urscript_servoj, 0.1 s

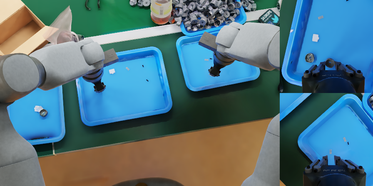R joints -134 -71 39 85 102 -23 -19, 491 -310 44, 4 -2 -100, 80 -60 5, 19. L joints 144 79 -57 -79 -95 34 21, 493 115 15, 0 -1 -100, -95 -32 0, 27. Camera 90 12 1250, 28 -3 -96, -12 -99 0
servoj([-2.3302, -1.2338, 0.6844, 1.4879, 1.7742, -0.4094, -0.3395]) # right
rq_move(209) # right
servoj([2.5202, 1.3791, -0.9952, -1.3784, -1.6559, 0.5936, 0.3610]) # left
rq_move(187) # left

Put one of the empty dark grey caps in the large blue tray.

rq_move(208) # right
servoj([2.5176, 1.3764, -0.9940, -1.3793, -1.6555, 0.5947, 0.3599]) # left
rq_move(214) # left
